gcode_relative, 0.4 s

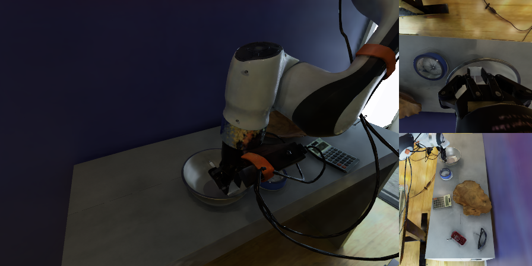R 409 514 46, 12 -3 -99, 3 100 -3, 36. Camera 138 763 436, 74 -43 -53, -51 -86 -2

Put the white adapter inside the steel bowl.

G91 G1 X0.2 Y-0.1 Z-12.0 A0.1 B-0.2 C0.1 S0.0
